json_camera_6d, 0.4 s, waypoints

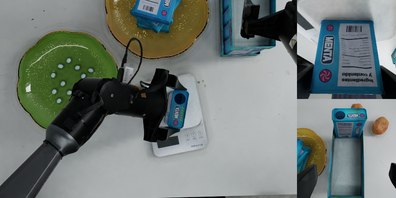R 223 -163 550, 0 -64 77, 100 -6 -5, 99. L 61 21 693, 65 12 75, 17 -98 1, 80. Camera 805, -2 0 -100
{"right": {"position": [0.223, -0.163, 0.550], "rotation": [-0.080, -0.768, -0.636, 0.997, -0.062, -0.051], "gripper": 0.099}, "left": {"position": [0.061, 0.021, 0.693], "rotation": [-0.737, -0.123, 0.665, 0.174, -0.985, 0.011], "gripper": 0.080}}

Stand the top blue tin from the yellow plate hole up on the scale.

{"right": {"position": [0.223, -0.163, 0.550], "rotation": [-0.080, -0.768, -0.636, 0.997, -0.062, -0.050], "gripper": 0.100}, "left": {"position": [0.059, 0.020, 0.693], "rotation": [-0.738, -0.118, 0.664, 0.168, -0.986, 0.011], "gripper": 0.100}}
